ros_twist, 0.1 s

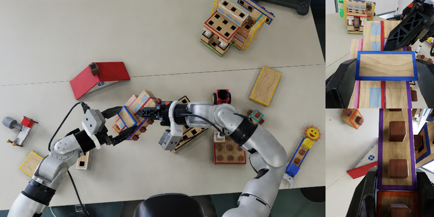R 315 42 171, 23 83 -50, -13 54 83, 31. L 300 88 187, 47 -87 -17, -85 -50 18, 63. Camera 69 12 950, 31 -2 -95, -8 -100 0

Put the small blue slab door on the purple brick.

right_twist: {linear: {x: 0.000, y: 0.000, z: 0.000}, angular: {x: 0.00, y: 0.00, z: 0.00}}
right_gripper: {position: 0.018}
left_twist: {linear: {x: 0.002, y: 0.003, z: -0.004}, angular: {x: 0.00, y: 0.00, z: 0.00}}
left_gripper: {position: 0.049}
